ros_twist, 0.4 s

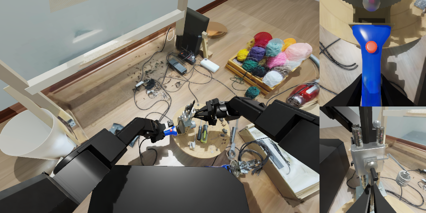R 515 -116 180, -5 98 -20, 100 5 0, 4. L 475 25 22, 13 -44 -89, -96 -28 0, 27. Base. Camera 218 28 768, 50 2 -87, 2 -100 -1

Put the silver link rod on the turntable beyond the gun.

right_twist: {linear: {x: -0.005, y: -0.003, z: 0.000}, angular: {x: 0.07, y: 0.01, z: 0.03}}
right_gripper: {position: 0.000}
left_twist: {linear: {x: 0.000, y: 0.001, z: 0.000}, angular: {x: 0.00, y: 0.00, z: 0.00}}
left_gripper: {position: 0.017}
cmd_vel: {linear: {x: 0.000, y: 0.000}, angular: {z: 0.000}}
